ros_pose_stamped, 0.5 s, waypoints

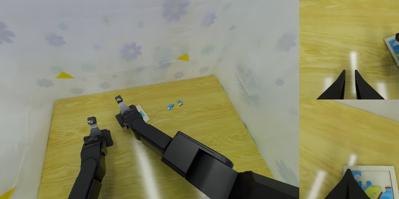R 503 150 41, 53 37 -76, 57 -82 0, 0. L 392 240 65, 62 18 -77, 27 -96 0, 17. Base. Camera 218 24 678, 50 -1 -87, 0 -100 1
right_pose: {position: {x: 0.5035, y: 0.1504, z: 0.0414}, orientation: {x: -0.896, y: -0.278, z: -0.329, w: 0.104}}
right_gripper: {position: 0.0000}
left_pose: {position: {x: 0.3919, y: 0.2400, z: 0.0652}, orientation: {x: -0.931, y: -0.129, z: -0.337, w: 0.049}}
left_gripper: {position: 0.0167}
base: {forward: 0.0000, left: 0.0000, turn_left: 0.000}

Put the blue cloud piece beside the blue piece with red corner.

right_pose: {position: {x: 0.5018, y: 0.1520, z: 0.0338}, orientation: {x: -0.898, y: -0.276, z: -0.323, w: 0.110}}
left_pose: {position: {x: 0.3895, y: 0.2414, z: 0.0675}, orientation: {x: -0.931, y: -0.131, z: -0.337, w: 0.050}}
left_gripper: {position: 0.0165}
base: {forward: 0.0000, left: 0.0000, turn_left: -0.001}
